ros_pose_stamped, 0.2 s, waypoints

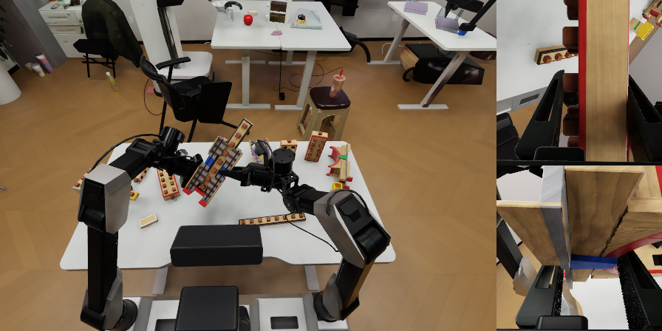R 324 -6 271, 27 96 -3, 75 -23 -62, 39. L 371 56 170, 8 -73 -68, 42 -59 68, 43. Camera -86 -54 804, 62 -4 -78, -4 -100 1
right_pose: {position: {x: 0.3242, y: -0.0060, z: 0.2714}, orientation: {x: -0.684, y: -0.223, z: -0.386, w: 0.577}}
right_gripper: {position: 0.0389}
left_pose: {position: {x: 0.3708, y: 0.0556, z: 0.1700}, orientation: {x: 0.891, y: 0.216, z: -0.050, w: 0.396}}
left_gripper: {position: 0.0429}

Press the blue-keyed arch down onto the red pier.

right_pose: {position: {x: 0.3359, y: -0.0125, z: 0.2574}, orientation: {x: -0.706, y: -0.200, z: -0.392, w: 0.555}}
right_gripper: {position: 0.0000}
left_pose: {position: {x: 0.3607, y: 0.0540, z: 0.1800}, orientation: {x: 0.891, y: 0.215, z: -0.050, w: 0.397}}
left_gripper: {position: 0.0000}
